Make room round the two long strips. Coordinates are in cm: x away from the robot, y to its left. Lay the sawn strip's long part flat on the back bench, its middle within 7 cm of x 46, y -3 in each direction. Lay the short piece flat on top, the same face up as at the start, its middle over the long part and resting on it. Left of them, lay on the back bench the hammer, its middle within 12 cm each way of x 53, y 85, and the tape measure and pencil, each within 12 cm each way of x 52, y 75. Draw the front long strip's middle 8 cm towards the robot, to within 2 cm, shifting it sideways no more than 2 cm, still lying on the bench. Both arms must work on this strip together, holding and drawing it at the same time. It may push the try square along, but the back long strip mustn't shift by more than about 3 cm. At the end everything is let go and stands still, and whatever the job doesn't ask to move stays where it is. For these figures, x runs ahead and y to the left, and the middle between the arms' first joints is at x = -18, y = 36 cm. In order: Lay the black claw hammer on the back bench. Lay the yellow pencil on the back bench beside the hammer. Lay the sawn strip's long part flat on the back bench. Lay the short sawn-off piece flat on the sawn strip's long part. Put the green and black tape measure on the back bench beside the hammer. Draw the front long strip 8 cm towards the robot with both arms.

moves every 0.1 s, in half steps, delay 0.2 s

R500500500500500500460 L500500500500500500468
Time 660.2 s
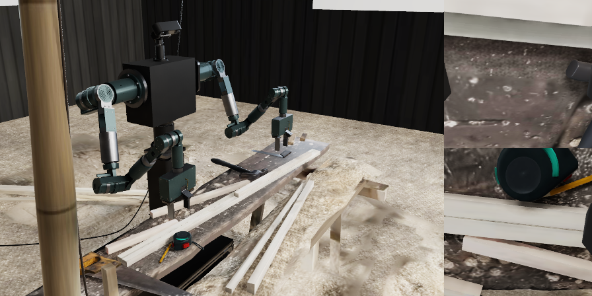C519 R462681602499600503446502416080e405664627 L576681772500600497445498417080e526666813

R500502500500500500460 L500500500500502500468
R501502498500500500470 L500500500500502500489
R501502498498500499488
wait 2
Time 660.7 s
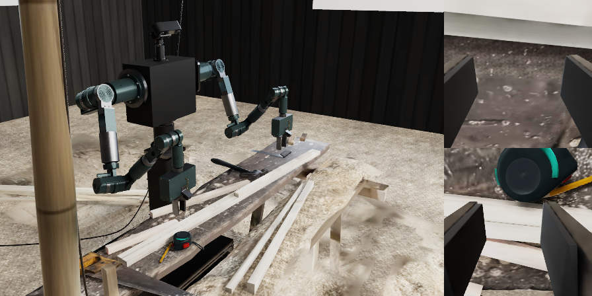C519 R463681602499600503446502416028e406664627 L576681773500600497445498417048e526666813

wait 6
L501498493e506498500
L496494473500504497500e514494502
L489490451500510494500e525488505
L479488435500512494500e535482508
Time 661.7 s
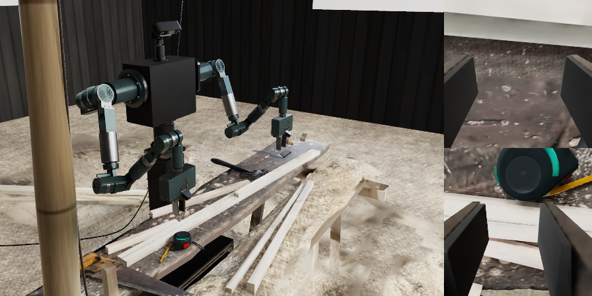C519 R462682602499600503446502416028e405664627 L575681770500600497443498418048e528665813

L464490425500514497500e543476508
L448498428503516500500e548470509
L432510438507516501500e551468511
L418522454510514503500e549464513
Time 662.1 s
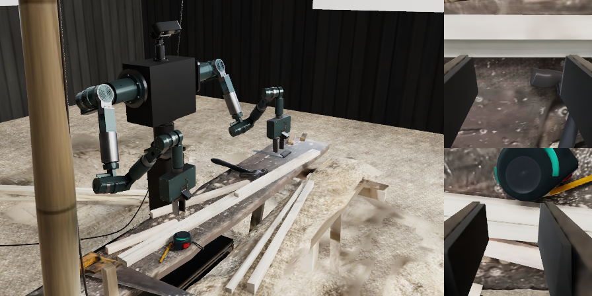C519 R462682602499600503446502416028e405664627 L569679756502600496436498423048e535661815

L407534477515510507500e547464513
L407542502519508508500e542464512
L412544520522506508500e538466511
L418544535525504508500e532470509
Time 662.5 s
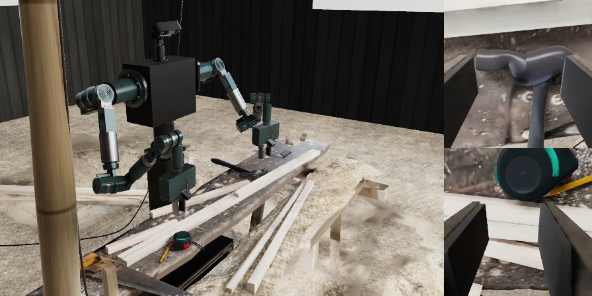C519 R462682602499600503446502416028e405664627 L549684748497600505430501429048e545654817

L433538543522500505500e525476508
L455528538516498503500e518482510
L477516525510500503500e512488505
L495506509e504496501
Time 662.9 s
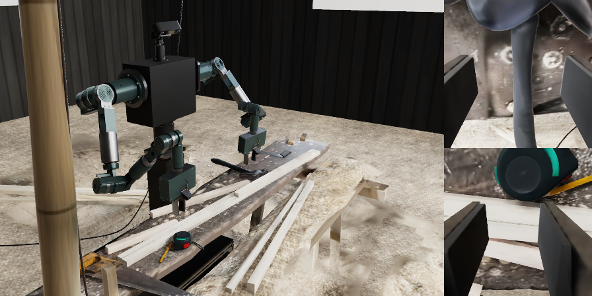C519 R462682602499600503446502416028e405664627 L532694755492597522428509431048e551648819

hold
hold
hold
hold
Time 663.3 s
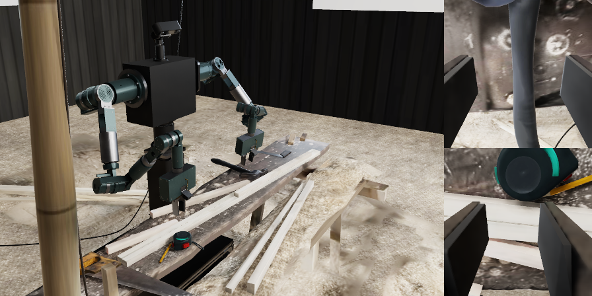C519 R462682602499600503446502416028e405664627 L531695757491597524428510432048e551648821

L496528505e494508510
L493582515e483522530
L492590522e480524533
L494544516e489512517
L498510506
hold
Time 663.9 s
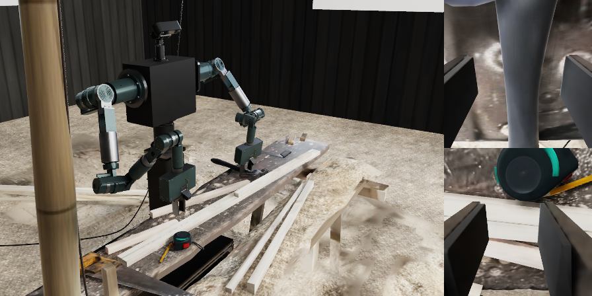C519 R462682602499600503446502416028e405664627 L530708759491597524428510431048e549650825

hold
hold
L500500500500498500460
L500498500500498500460
L500500500500500500472
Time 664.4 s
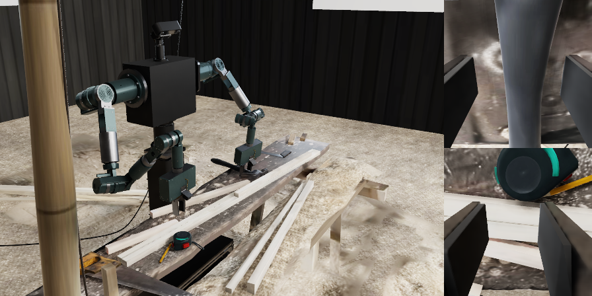C519 R462682602499600503446502416028e405664627 L529709759490597524429510431029e549651825

L500500500500500500472
L500500500500500500472
L500464500
L500428500
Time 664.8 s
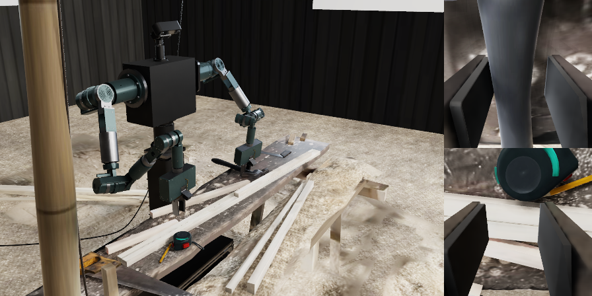C519 R462682602499600503446502416028e405664627 L529709759490597524429510430029e549651824

L524416497498516499490e497500476
L542416496498532499490e499498473
L552420497499536502490
L569418498498536499490
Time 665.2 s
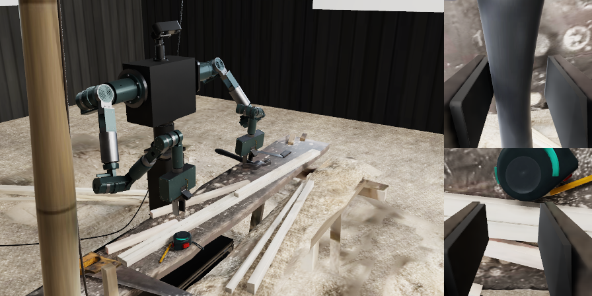C519 R462682602499600503446502416028e405664627 L533694760493596525423511438029e551649822

L577416499498536499490e530458486
L578416500498536499490e527460486
L574418499498536499490
L574416499498536499490
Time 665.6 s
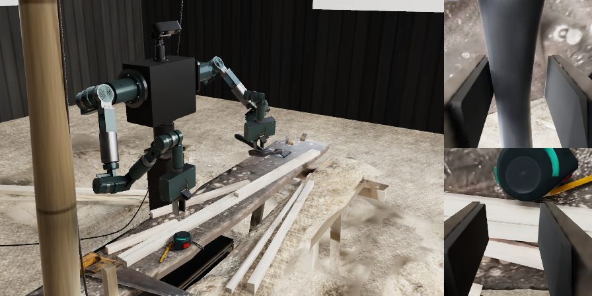C519 R462682602499600503446502416028e405664627 L547677760500597526408510462029e557641819

L545452499498518499490
L513488500
hold
hold
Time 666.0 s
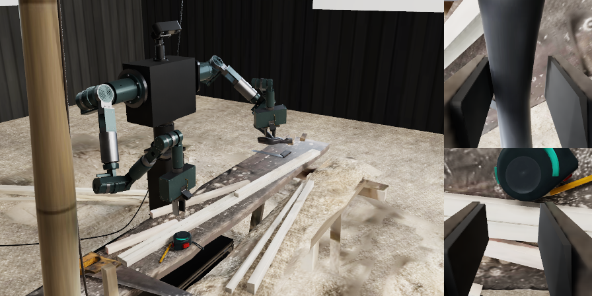C519 R462682602499600503446502416028e405664627 L559664760506597524403511480029e562631818

hold
L503500497e500498497
L508506491500502500490e501498496
L519512484499504504490e501496496
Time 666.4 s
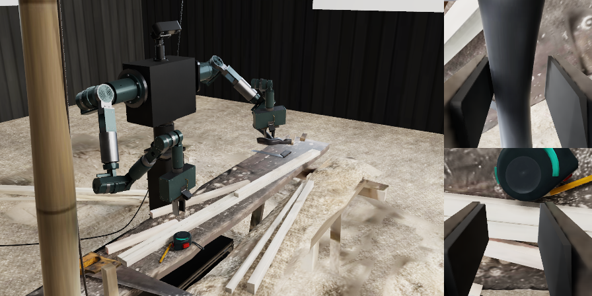C519 R462682602499600503446502416028e405664627 L559664760505597525403510480029e562631818

L529518478498506506490e501496496
L539522473496508505490e502494494
L547528469496510505490e504492493
L558532468496510505490e504490493
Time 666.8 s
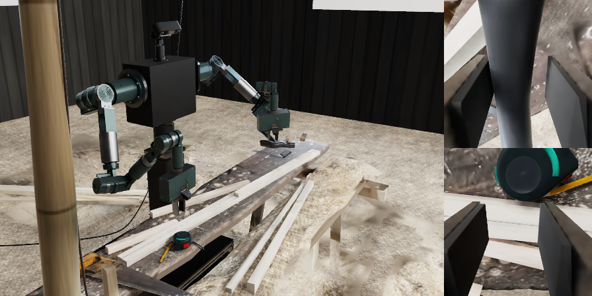C519 R462682602499600503446502416028e405664627 L564668756503597523402507484029e563631817

L568536469495512503490e504490493
L577538471495514503490e503490490
L586540476495514503490e503490490
L594540482494516500490e503488490
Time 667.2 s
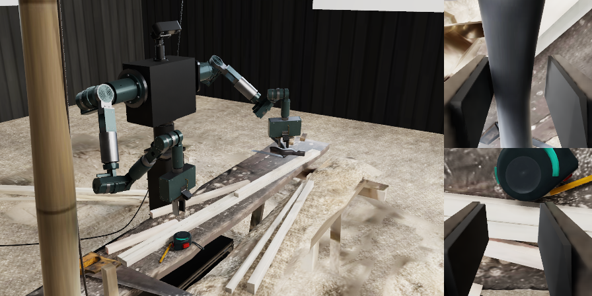C519 R462682602499600503446502416028e405664627 L577675749502598519400503494029e563629816

L599542494497518497490e505488491
L601542501498518496490e505488491
L602542510498520496490e503488490
L601540520501520496490e503488490
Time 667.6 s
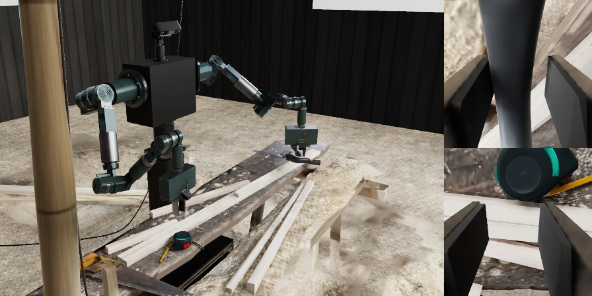C519 R462682602499600503446502416028e405664627 L598685746505599514400504508029e564627814

L597538527502520494490e503488490
L591534532502520494490e504488493
L583530538505520494490e504488493
L576526540505518494490e502490491
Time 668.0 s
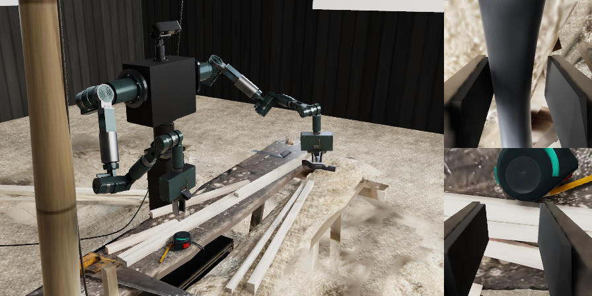C519 R462682602499600503446502416028e405664627 L620694750511599513403508524029e565624812

L564522539505516497490e501492493
L551518535505514497490e501492493
L541514529505512497490e503494497
L530510523504508498490e503494497
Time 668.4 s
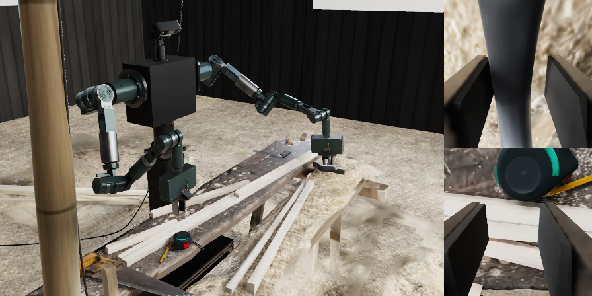C519 R462682602499600503446502416028e405664627 L635700759517597515408510538029e565622810

L515504513501504498490e500498500
L505500504e500500503
hold
hold
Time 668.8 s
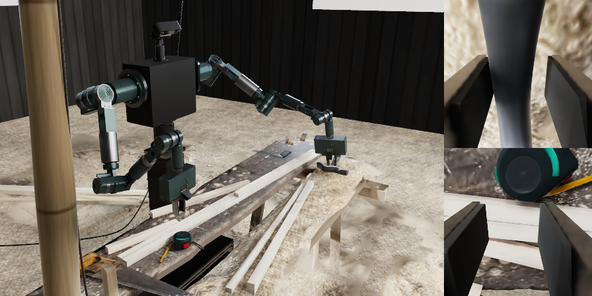C519 R462682602499600503446502416028e405664627 L640701762519597516410510543029e565621810

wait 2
L500512500e498502496
L502536501e495508488
L500540500e492510485
L497520500e496506492
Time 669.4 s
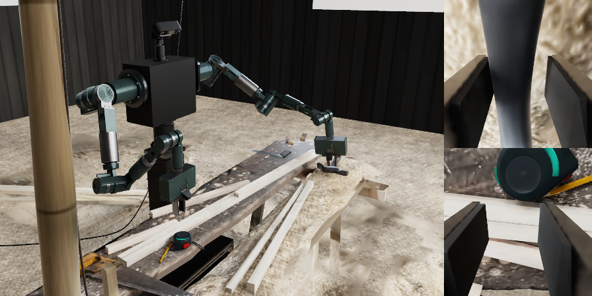C519 R462682602499600503446502416028e405664627 L641705763519597516410511543029e565622809

L498504499
hold
hold
hold
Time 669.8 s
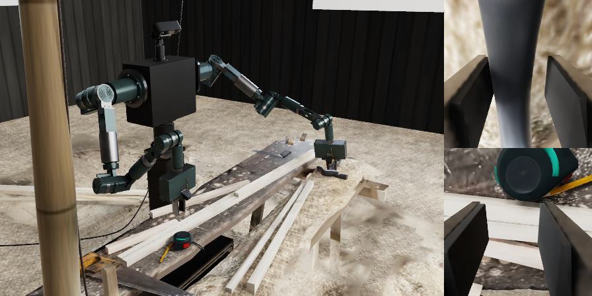C519 R462682602499600503446502416028e405664627 L641707762519597516411510544029e564623808

L500502500500500500514
L500500500500500500512
L500500500500500500507
hold
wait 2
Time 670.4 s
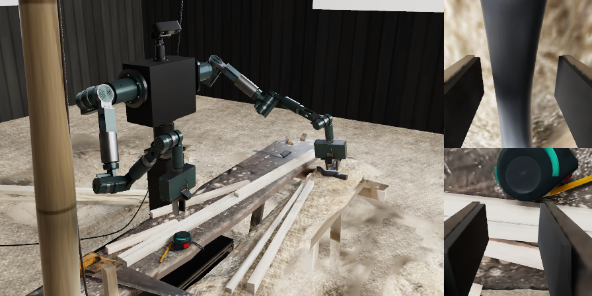C519 R462682602499600503446502416028e405664627 L641707762519597516411511544041e565622808

L498464499
L498428499
L503454500
L502490501
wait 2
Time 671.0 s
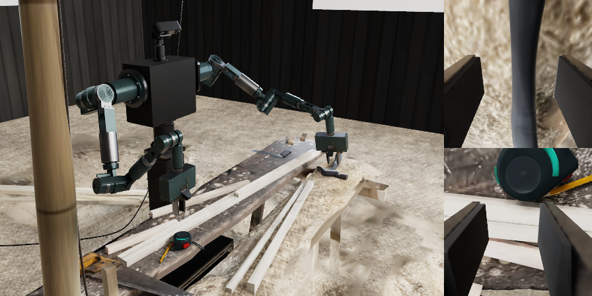C519 R462682602499600503446502416028e405664627 L641697762520597516411511544041e566620810

hold
R500500500500498500500e500498497
R500502494500492500500e496498492
R500504487498482499500e490496487
R501506483496472499500e486494480
R501508480494464500500e481492473
R501508474496458499500e477490468
